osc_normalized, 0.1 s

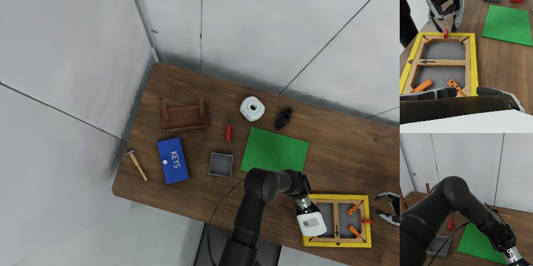R 380 -300 111, -18 74 -65, 97 25 2, 29, tips -54 127 170, -51 176 167, -38 120 98, -57 127 97, -78 130 93. L 261 -91 43, 7 -15 -99, -95 -31 -2, 29, tips 62 127 171, 57 177 164, 42 123 105, 60 125 99, 80 126 100. Camera 303 350 1218, 14 4 -99, 27 -96 0

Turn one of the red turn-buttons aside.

[0.000, 0.000, 0.000, 0.000, 0.000, 0.000, 0.26, 0.000, 0.000, 0.000, 0.000, 0.000, 0.000, 0.000, 0.000, 0.000, 0.000, 0.000, 0.000, 0.000, 0.000, 0.000, 0.003, -0.003, -0.005, -0.002, -0.001, 0.005, 0.79, -0.010, 0.035, -0.007, -0.008, -0.031, -0.006, 0.000, 0.000, 0.000, 0.000, 0.000, 0.000, 0.000, 0.000, 0.000]
